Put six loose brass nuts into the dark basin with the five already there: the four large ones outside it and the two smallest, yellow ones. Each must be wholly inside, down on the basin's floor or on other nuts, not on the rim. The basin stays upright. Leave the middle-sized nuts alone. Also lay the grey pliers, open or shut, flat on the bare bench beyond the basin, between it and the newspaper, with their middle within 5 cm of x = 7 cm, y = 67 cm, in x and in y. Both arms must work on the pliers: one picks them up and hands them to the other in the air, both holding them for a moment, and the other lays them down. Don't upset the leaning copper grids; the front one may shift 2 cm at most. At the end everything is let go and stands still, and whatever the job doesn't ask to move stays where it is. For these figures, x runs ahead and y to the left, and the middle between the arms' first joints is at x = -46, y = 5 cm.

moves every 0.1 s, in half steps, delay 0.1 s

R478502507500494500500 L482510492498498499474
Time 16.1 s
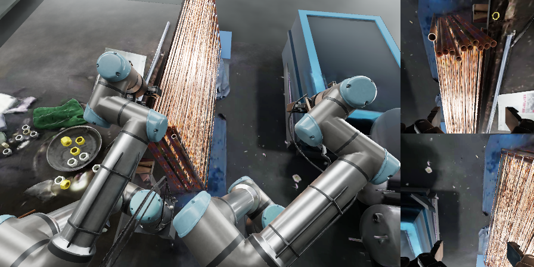C559 R603665371506588546400501510088 L449667390503588547401498510088

R456504517500488500500 L466520482496494499474
R417508533500474500500 L431540466491488497474
R385512545502462501500 L402556452487482495490
R356514556502450501500 L372572437482476496484
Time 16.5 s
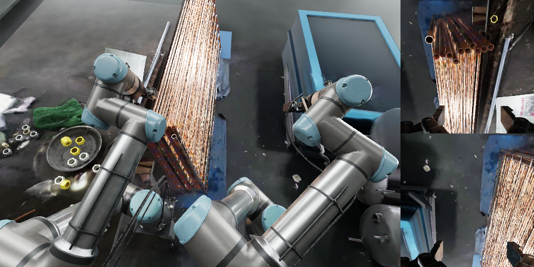C559 R598665372503588547400501505088 L445669388502589546400499508070

R335516562501442503500 L351586423479470495500
R323518566501436503500 L338596417475466493500
R316518568501432503500 L332602411473464493500
R313516569503428503500 L332610411471462492500
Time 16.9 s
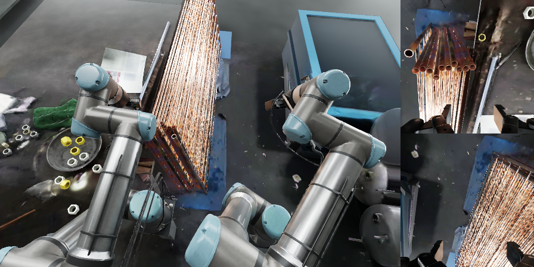C559 R579667380492588547402501482088 L429678380499592538400501496062

R312516569504426501500 L334616409469460492500
R312516569504426501500 L339626409470458490500
R312516569504426501500 L345634409470458490500
R312516569502428501500 L353644410470458490500
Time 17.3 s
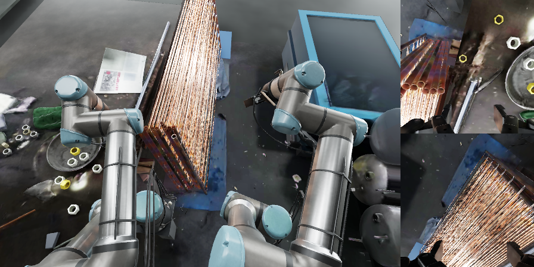C559 R557669388478588543411500454088 L408692370497597526402503480062

R312516569501430503500 L362652410472458490500
R326514563501438503500 L376664413471460492500
R341514557501446503500 L388672415471462492500
R372512547502458501500 L406678421473464493500
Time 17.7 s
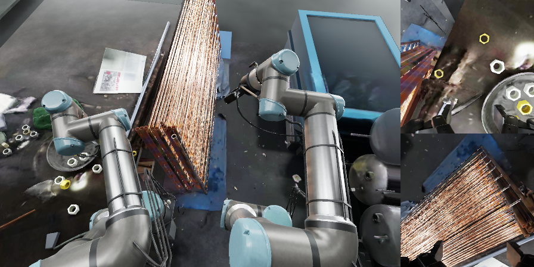C559 R535671396466587535428500430088 L392710359498599513407503463062

R398508537502468501500 L422680427475466493500
R434506526502480501500 L441666438481474494500
R459502515502488501500 L455650446487480495500
R478500509502494501500 L469620460492488497500
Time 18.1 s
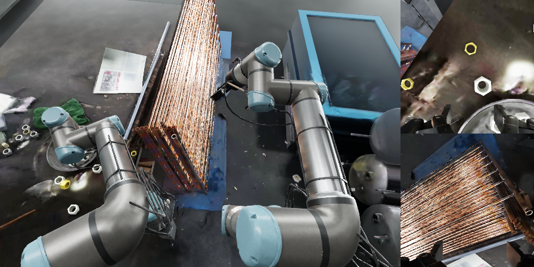C559 R522672401460587530439500421088 L381731351499600503413501450062

R490498505 L479592469496494499500
R495498502 L488560481
L493536489
L496520494
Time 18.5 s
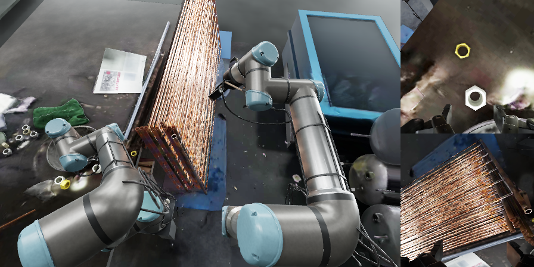C559 R521673401460587530441500419088 L379743347500600501415500447062

L497510497
L499504497
hold
hold
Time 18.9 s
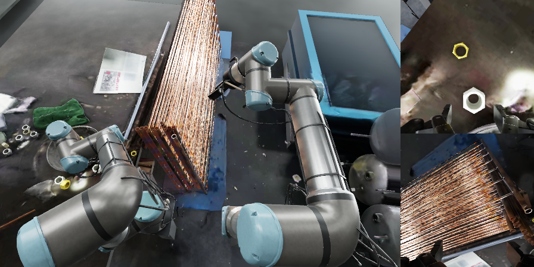C559 R520672402460586530441500419088 L378745346500600500415500447062

hold
hold
hold
hold
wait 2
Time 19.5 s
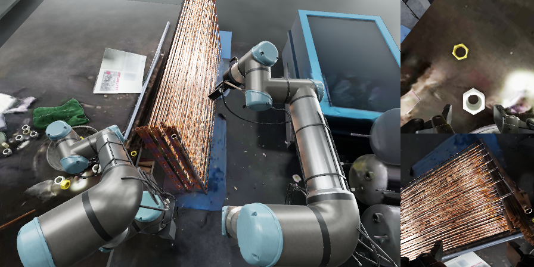C559 R520672402460586530441500419088 L378745346500600500415500447062

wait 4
L498522499
L496542499
L496558499
L498568495
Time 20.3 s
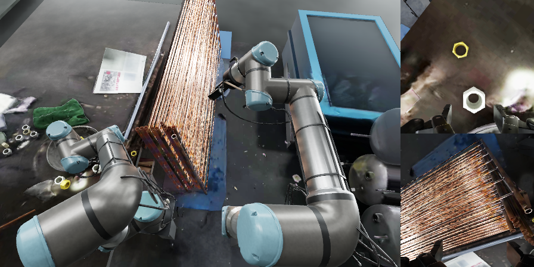C559 R520672402460586530441500419088 L378746347500600501415500447062

L498564495
L499558496
L499548496
L501542496
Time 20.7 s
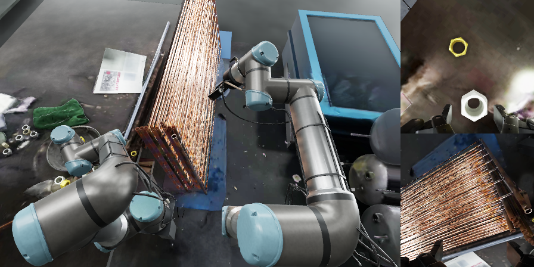C559 R520672401460586530441500419088 L377754347500600501415500447062

L501530496498500499460
L501520496498500499460
L501512496498500499460
L501508496
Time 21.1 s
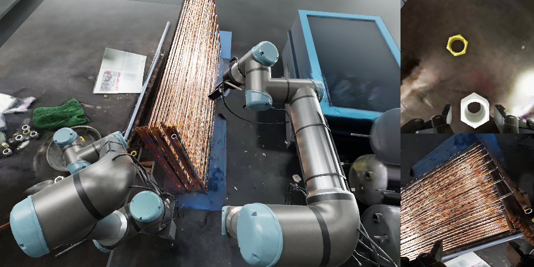C559 R520672401460586530441500419088 L377757346500600500415500447056

L501504496500500500460
L501504496500500500461
L501504496500500500461
L501504496498500499461
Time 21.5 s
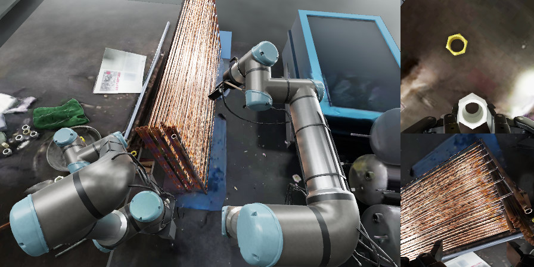C559 R520672401460586530441500419088 L377758347500600501415500447040

L503504497
L503504497
L503502497
L503502497
L503502497
L502502494
L504502495
L503502497
L503502497
L503502497
L503502497
L504502495
L503482497
L501462496
L499432502500510500490
L491406514502522501490
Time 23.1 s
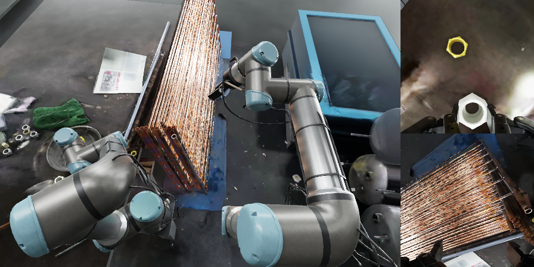C559 R520672401460586530441500419088 L378757346500600499415500447040

L488404523502546501490
L483410532500566500490
L480426540500580500490
L476440547500590500490
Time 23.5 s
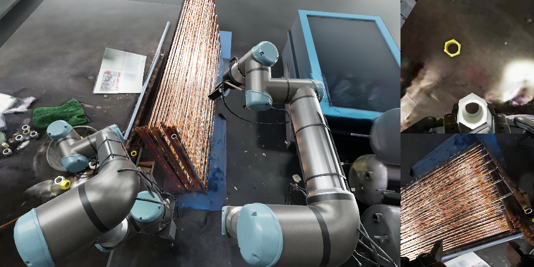C559 R520672401460586530441500419088 L376746348500600500408500461040

L474454552500594500490
L470466555500598500490
L469476559500598500490
L469482559500600500490
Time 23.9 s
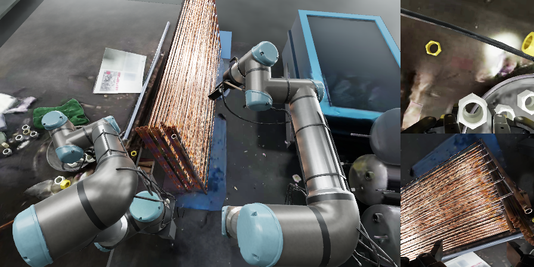C559 R520672401460586530441500419088 L374741353500600500400500493040

L468488561500600500490
L468490563500600500490
L465492564500600500490
L465492566500600500490
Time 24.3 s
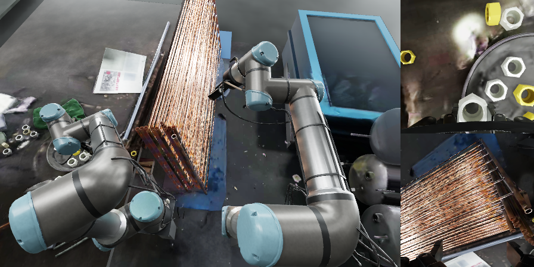C559 R520672401460586530441500419088 L370739360500600500406500534040

L466492562500588500490
L469492559500578500490
L477494543500556500490
L486494529500536500490
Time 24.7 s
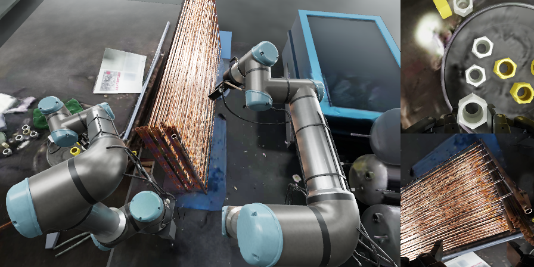C559 R520672401460586530441500419088 L366738369500600500429500570040

L492496516500520500490
L495496509500510500490
L496496505
L497496501
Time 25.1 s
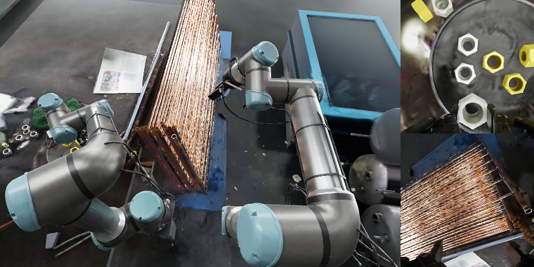C559 R520672401460586530441500419088 L365738371500600500438500578040

L499498502
hold
hold
hold
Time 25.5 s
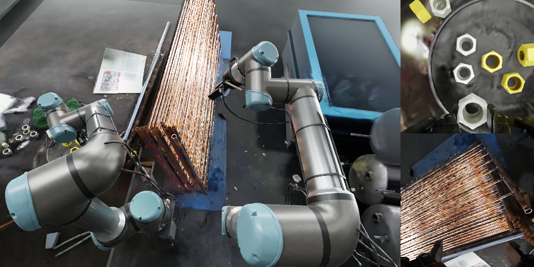C559 R520672401460586530441500419088 L364738372500600500438500579040

L498518499500508500490
L494536500500516500490
L492562499500530500490
L490584499501542498490
L491586497501536498490
L492582497501528498490
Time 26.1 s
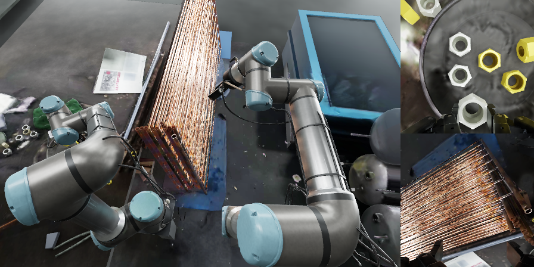C559 R520672401460586530441500419088 L363744372500600500447500585040

L497568497500518500490
L499558497500510500490
L501546498
L501538498
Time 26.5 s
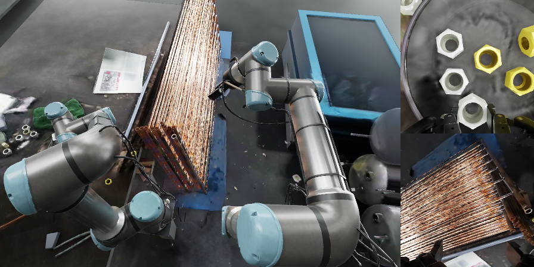C559 R520672401460586530441500419088 L363752372500600500455500589040

L501526498500500500514
L501518498500500500508
L501510498500500500508
L501506498500500500508
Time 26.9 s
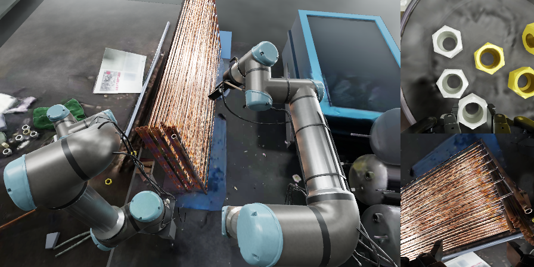C559 R520672401460586530441500419088 L363756372500600500456500590040

L501504498500500500508
L501504498
L501504498
hold
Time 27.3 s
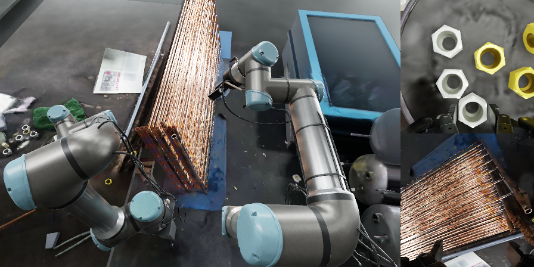C559 R520672401460586530441500419088 L363756372500600500456500590048

hold
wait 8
L500478500
L500456500
L492420480500506500500
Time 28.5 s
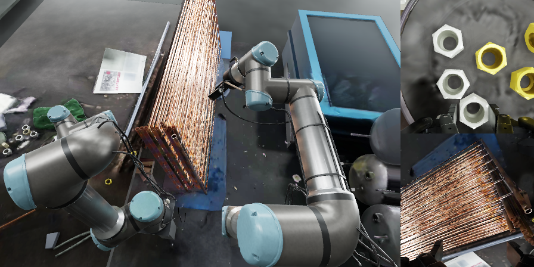C559 R520672401460586530441500419088 L363756372500600500456500590048

L485390463500514500500
L468396415500536500520
L454412374500556500520
L443440341500576500520
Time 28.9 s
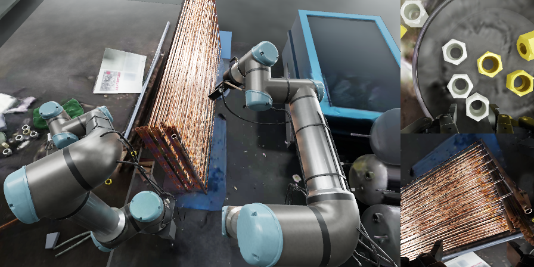C559 R520672401460586530441500419088 L361746367500600500462501592048

L434464321500588500520
L433484312500592500510
L434494310500592500500
L441508327500582500500
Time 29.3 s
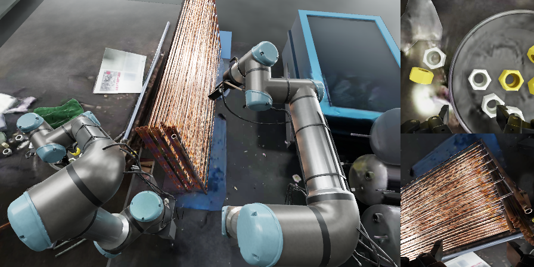C559 R520672401460586530441500419088 L354740350500600500490500599068

L447518346500570500500
L462528388500550500500
L473536423502532501500
L486532455500518500500
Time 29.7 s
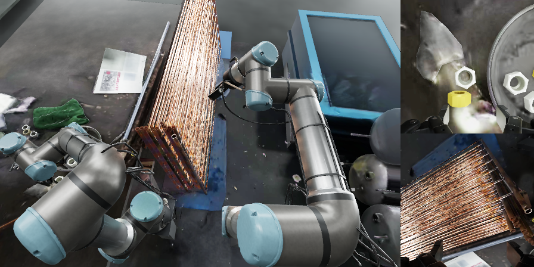C559 R520672401460586530441500419088 L347741330500600500523500597068

L494524475500510500500
L498514489
L500508494
L499504497
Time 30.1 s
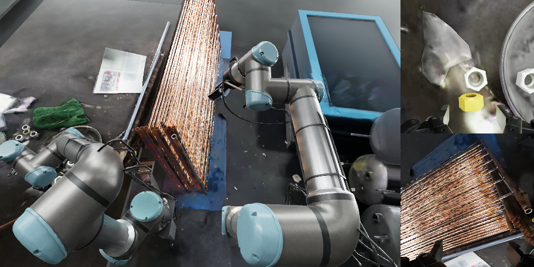C559 R520672401460586530441500419088 L345745324500600500530500595068

hold
hold
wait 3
L502518501500498500491
L501538503500496500491
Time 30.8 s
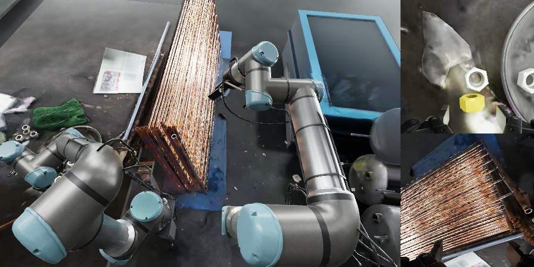C559 R520672401460586530441500419088 L345745324500600500531500595068

L501552503500494500491
L501562503500494500490
L499558502
L499554502
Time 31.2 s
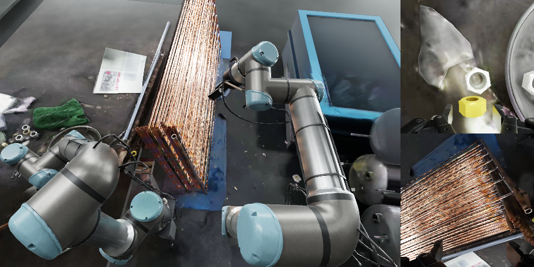C559 R520672401460586530441500419088 L345751324500600500529500596059

L499544502
L499538502
L501526503500500500460
L501516503500500500460
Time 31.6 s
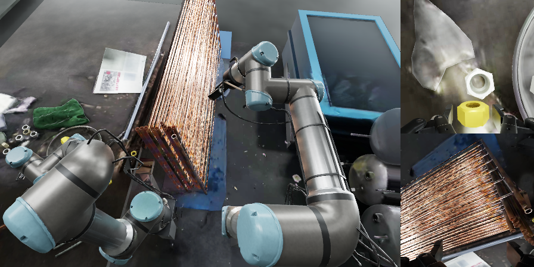C559 R520672401460586530441500419088 L345756324500600500528500596058

L501508503500500500460
L501504503
L500502500500500500460
L500502500500500500460
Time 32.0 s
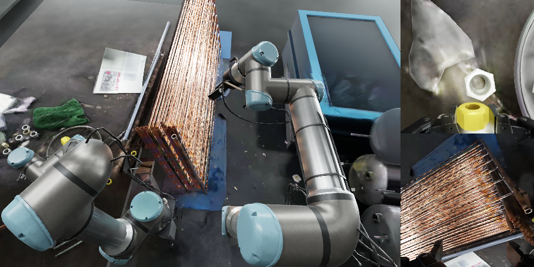C559 R520672401460586530441500419088 L345758324500600500528500596046

L502502501500500500460
L502502501500500500460
hold
hold
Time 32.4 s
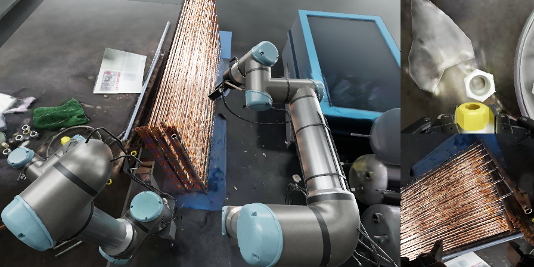C559 R520672401460586530441500419088 L345758324500600500528500596046

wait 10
L503480499
L503460499
L495422513501494498490
L484386528502486501490
L463388572502468501490
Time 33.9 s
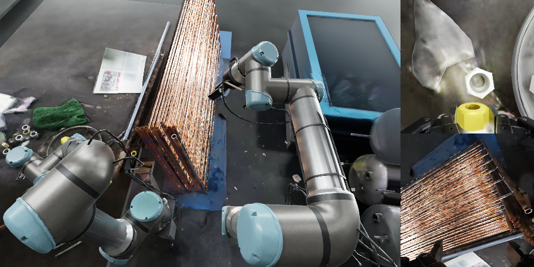C559 R520672401460586530441500419088 L345754324500600499527500596046

L443398611500452500490
L424428647500436500490
L414454671500426500490
L408482682500422500490
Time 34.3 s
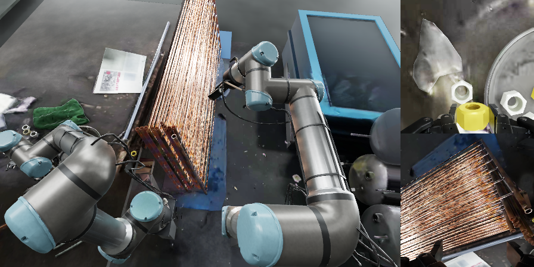C559 R520672401460586530441500419088 L339742336500600500510500600046

L407502684500422500490
L420534659500434500490
L436560632500444500490
L456572591500462500490
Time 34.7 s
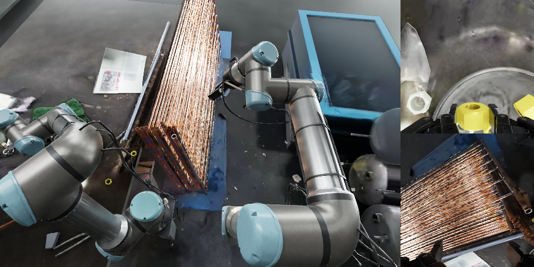C559 R520672401460586530441500419088 L328742356500600500479500598046

L471574560500476500490
L484566535500488500490
L491556520
L496544511
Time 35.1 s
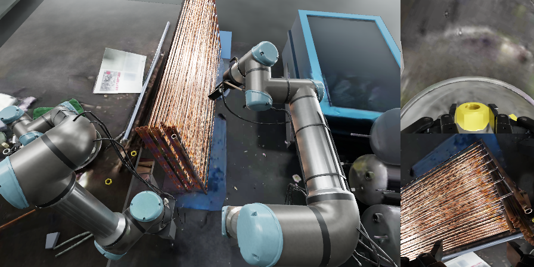C559 R520672401460586530441500419088 L324751365500600500466501594046

L498536506
L499524502500500500514
L499516502500500500508
L499508502500500500508
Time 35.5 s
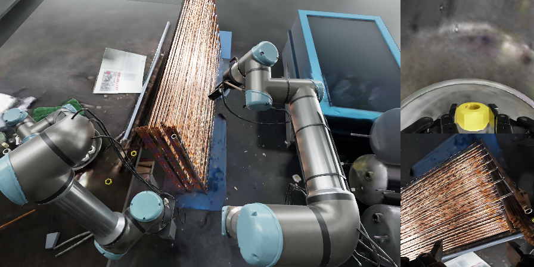C559 R520672401460586530441500419088 L324755366500600500466501594046

L499504502500500500508
L502502501500500500508
hold
hold
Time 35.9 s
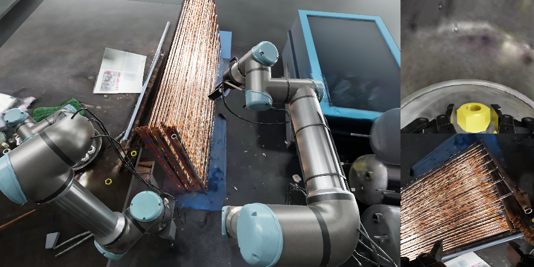C559 R520672401460586530441500419088 L324757366500600500466500594053

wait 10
L500478500
L500456500
L499414497500494500500
L498376499500490500500
L512370458500472500508
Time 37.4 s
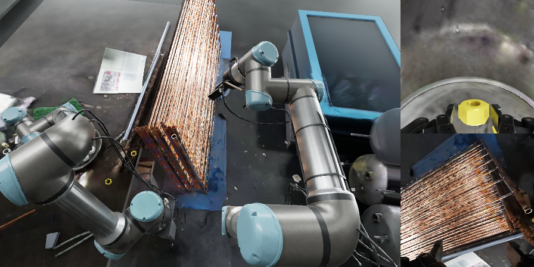C559 R520672401460586530441500419088 L324752366500600500465501594053

L527374416500458500508
L544408367502442501508
L556442331500432500508
L564480315500430500500
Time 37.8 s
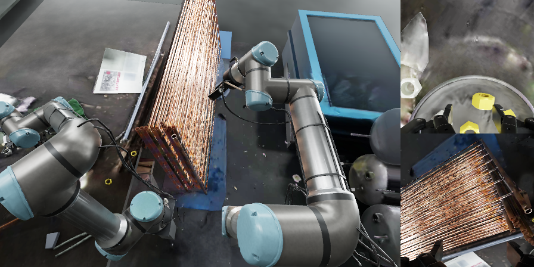C559 R520672401460586530441500419088 L326737358500600500452500588060

L565506309500430500500
L553542347500438500500
L540572385500446500500
L525578428500462500500
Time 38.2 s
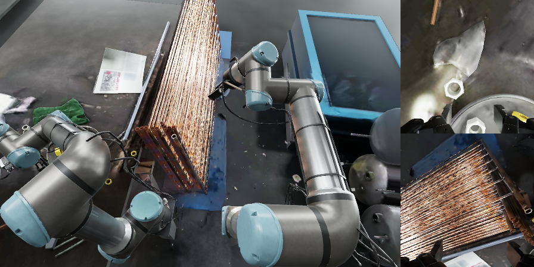C559 R520672401460586530441500419088 L333736338500600500431500572061

L514576458500476500500
L507556479500486500500
L504538489500492500500
L502524494
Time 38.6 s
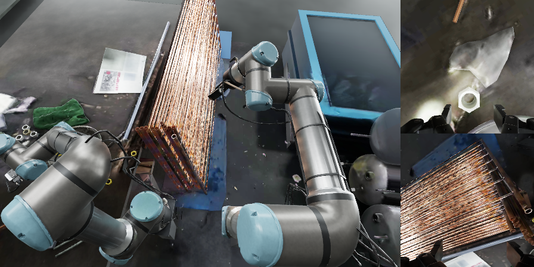C559 R520672401460586530441500419088 L336745330500600500421500561061

L501514496
L501508498
L501506498
hold
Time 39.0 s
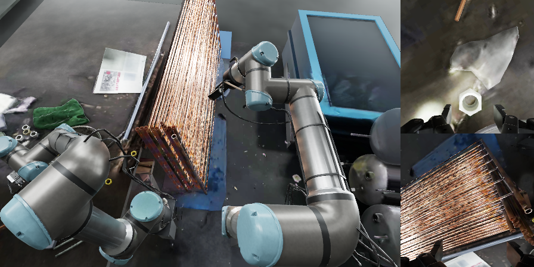C559 R520672401460586530441500419088 L336747330500600500420500560061

hold
hold
hold
hold
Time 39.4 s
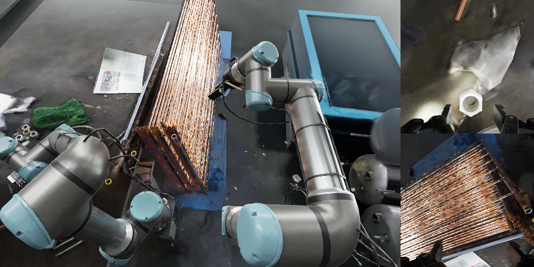C559 R520672401460586530441500419088 L336747329500600500420500560061

hold
L502514501
L502532501
L504544501
L504552501
L502550501
L501546503
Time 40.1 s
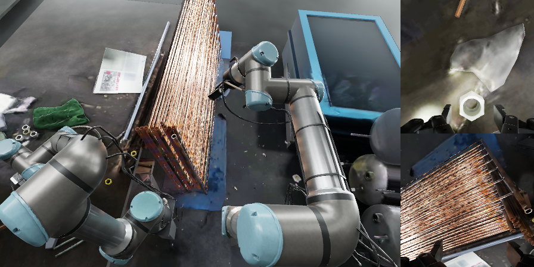C559 R520672401460586530441500419088 L336752329500600500420500560061

L501540503
L501534503
L501524503500502500460
L501514503500502500460
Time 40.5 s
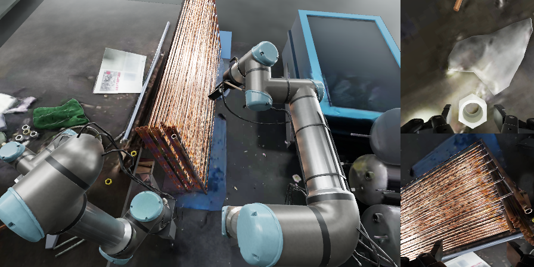C559 R520672401460586530441500419088 L336757329500600500420500560061

L499508502500502500460
L500504500
L500502500500500500460
L500502500500500500461
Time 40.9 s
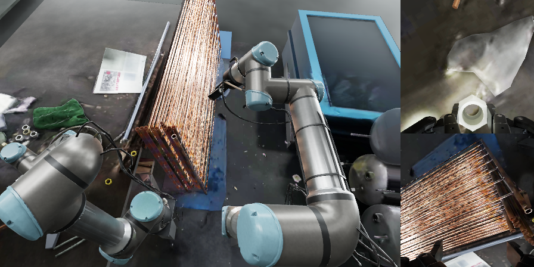C559 R520672401460586530441500419088 L336758329500600500420500560040

L502502501500500500461
L502502501500500500461
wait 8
L502480501
L502460501
L501424511501510498490
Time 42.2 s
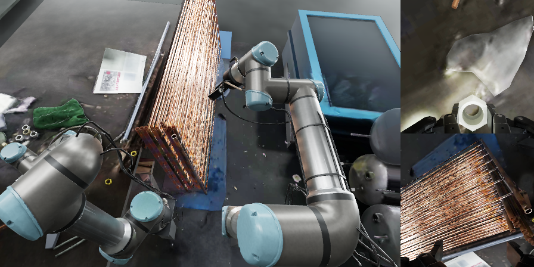C559 R520672401460586530441500419088 L336758329500600500420500560040

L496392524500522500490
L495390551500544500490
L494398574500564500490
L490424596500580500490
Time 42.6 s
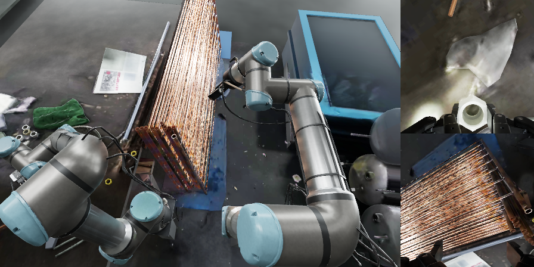C559 R520672401460586530441500419088 L336748332501600500425501567040

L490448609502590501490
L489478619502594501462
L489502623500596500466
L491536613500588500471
